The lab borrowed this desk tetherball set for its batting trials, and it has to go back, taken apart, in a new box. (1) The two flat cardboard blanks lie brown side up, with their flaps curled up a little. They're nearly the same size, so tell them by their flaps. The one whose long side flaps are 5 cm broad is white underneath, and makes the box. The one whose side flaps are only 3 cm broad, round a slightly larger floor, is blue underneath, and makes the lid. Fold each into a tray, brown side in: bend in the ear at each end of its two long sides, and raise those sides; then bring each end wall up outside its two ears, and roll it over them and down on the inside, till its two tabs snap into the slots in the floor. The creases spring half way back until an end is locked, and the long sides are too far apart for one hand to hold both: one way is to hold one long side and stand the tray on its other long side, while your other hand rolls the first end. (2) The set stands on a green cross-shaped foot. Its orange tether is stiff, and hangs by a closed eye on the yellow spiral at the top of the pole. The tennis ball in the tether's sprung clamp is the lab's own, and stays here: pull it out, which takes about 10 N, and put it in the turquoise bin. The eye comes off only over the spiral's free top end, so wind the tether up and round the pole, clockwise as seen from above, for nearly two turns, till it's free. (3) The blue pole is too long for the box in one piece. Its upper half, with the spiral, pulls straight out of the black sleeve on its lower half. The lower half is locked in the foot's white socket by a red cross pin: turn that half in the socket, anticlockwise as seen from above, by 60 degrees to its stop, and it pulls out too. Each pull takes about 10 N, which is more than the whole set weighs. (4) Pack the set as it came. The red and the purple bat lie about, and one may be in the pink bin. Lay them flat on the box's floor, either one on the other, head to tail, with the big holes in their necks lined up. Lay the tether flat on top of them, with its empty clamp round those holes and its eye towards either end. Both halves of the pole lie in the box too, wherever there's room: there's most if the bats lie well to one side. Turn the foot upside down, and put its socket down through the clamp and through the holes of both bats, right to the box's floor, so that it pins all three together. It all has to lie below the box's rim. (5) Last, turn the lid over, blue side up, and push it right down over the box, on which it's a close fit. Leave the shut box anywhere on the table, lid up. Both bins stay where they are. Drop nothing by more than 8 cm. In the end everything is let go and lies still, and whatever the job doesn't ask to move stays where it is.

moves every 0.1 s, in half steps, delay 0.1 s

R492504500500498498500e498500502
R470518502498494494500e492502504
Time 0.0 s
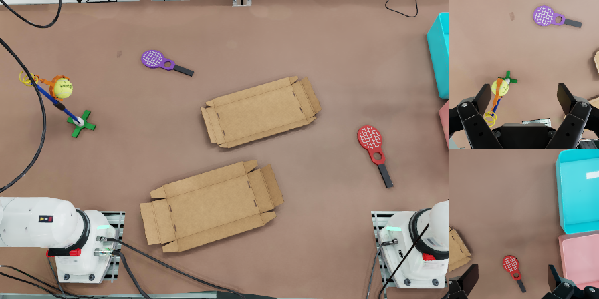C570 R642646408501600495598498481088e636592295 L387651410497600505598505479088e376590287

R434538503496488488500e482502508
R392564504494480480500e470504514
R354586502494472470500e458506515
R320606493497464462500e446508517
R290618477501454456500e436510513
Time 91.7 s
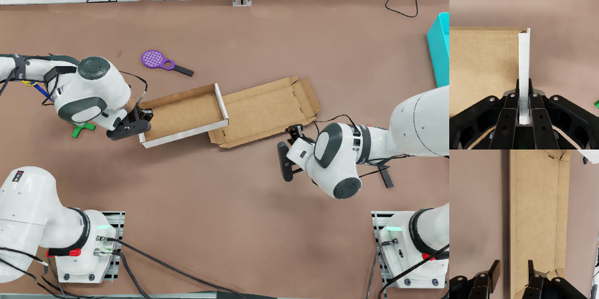C570 R544744351478571567479430568040e606595286 L416735354500600500404500471009e343598294

R482554534
R482534534
R486524534
R488520534
R490518532
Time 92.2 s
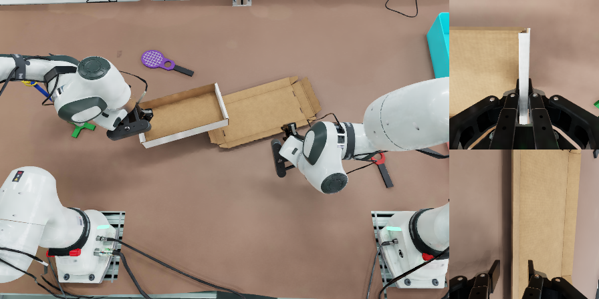C570 R541751356480571567479430568040e597600291 L417735354500600500404500470009e343598294

R490518528
R492518520
R492520516
R494520516
R494518518
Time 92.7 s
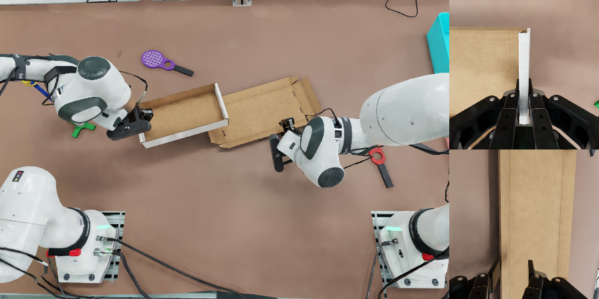C570 R540751360479570568479429567040e596601293 L417735354500600500404500470009e343598294

R494518520
R494518520
R496518514
R498518510
R500518506
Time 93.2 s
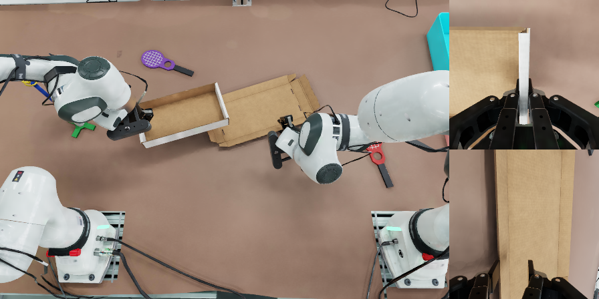C570 R539751363479570568480429568040e596602294 L417735354500600500404500470009e343598294

R500518504
R500518504
R500516504
R500512504
R498506502
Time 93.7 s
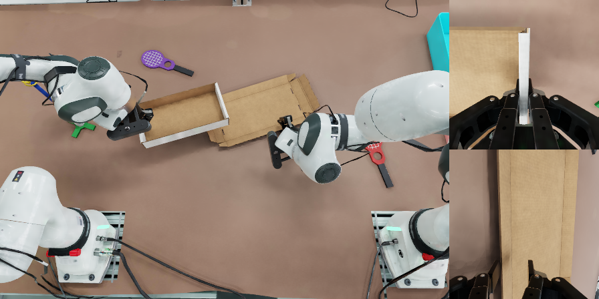C570 R539753363480571568479430568040e594603295 L417735354500600500404500470009e343598294

hold
R498496498
R500494498
R500494498
R500494498
R500494498
R500494498
R500494498
R500494498
R500494498
R500494498
R500496498
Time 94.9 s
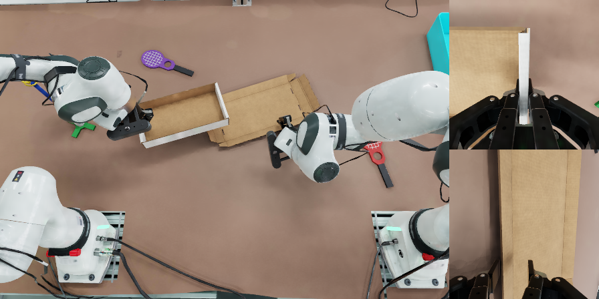C570 R539754364480571567479430568040e593604295 L417735354500600500404500470009e343598294

R500496498
R502496498
R502496498
R504498498
R504500498
R504500498
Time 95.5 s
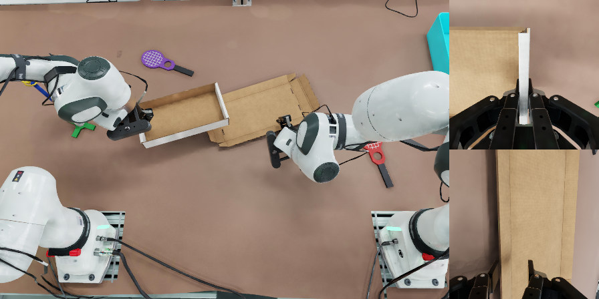C570 R538753363480571568479429568040e594604295 L417735354500600500404500470009e343598294

R504500498
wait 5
R500504504
R498508506
R498508506
R498508506
R498508506
R498508506
R498508504
R498508504
